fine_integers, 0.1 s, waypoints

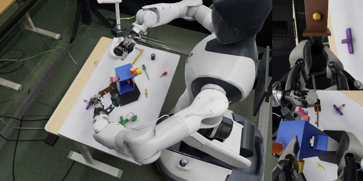R 483 2 289, 32 79 -52, 73 -56 -40, 69. L 542 203 147, 57 -77 -30, -33 13 -94, 20. Camera 110 743 1244, 19 -51 -84, -94 -35 0
48282,189,28902,-21057,-7658,-8428,6936,54150,20270,14707,-9382,21466,-16730,1991

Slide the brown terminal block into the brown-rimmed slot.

48357,154,28889,-21087,-7670,-8430,7032,55617,18439,16093,-6806,20341,-18383,0
